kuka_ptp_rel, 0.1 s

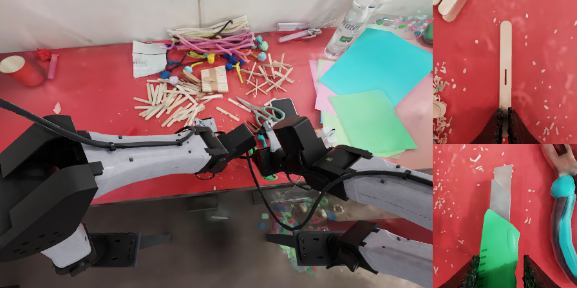R joints 35 76 31 -12 -5 19, 239 -126 47, 39 37 -84, 34 -91 -24, 34. L joints -58 116 71 -36 -29 -70, 276 25 14, 48 14 -86, 25 -97 -1, 7. Camera 46 -8 582, 40 1 -91, -1 -100 -1

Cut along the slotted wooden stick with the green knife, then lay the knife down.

R: PTP_REL {A1 -0.14, A2 0.03, A3 0.00, A4 0.02, A5 -0.31, A6 -0.12}
R: GRIP(0.0)
L: PTP_REL {A1 0.01, A2 -0.71, A3 -0.36, A4 -0.03, A5 0.13, A6 0.04}
L: GRIP(3.0)
